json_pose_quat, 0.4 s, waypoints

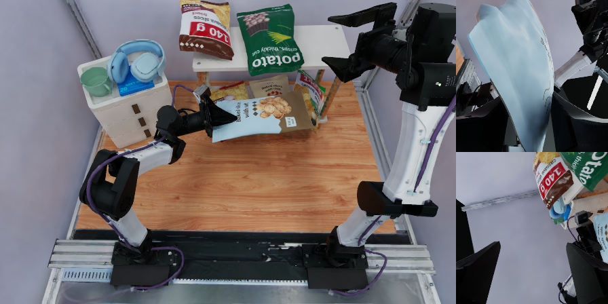R 359 -196 552, 82 50 -26, -27 -7 -96, 83. L 312 14 311, 20 -96 18, -6 17 98, 48. Camera -166 13 953, 51 2 -86, 2 -100 -2
{"right": {"position": [0.359, -0.196, 0.552], "rotation": [0.540, -0.677, 0.417, -0.276], "gripper": 0.083}, "left": {"position": [0.312, 0.014, 0.311], "rotation": [0.762, 0.639, 0.055, 0.087], "gripper": 0.048}}

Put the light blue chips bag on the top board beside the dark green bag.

{"right": {"position": [0.323, -0.215, 0.498], "rotation": [0.572, -0.744, 0.291, -0.186]}, "left": {"position": [0.308, 0.032, 0.367], "rotation": [0.788, 0.603, 0.016, 0.125], "gripper": 0.042}}
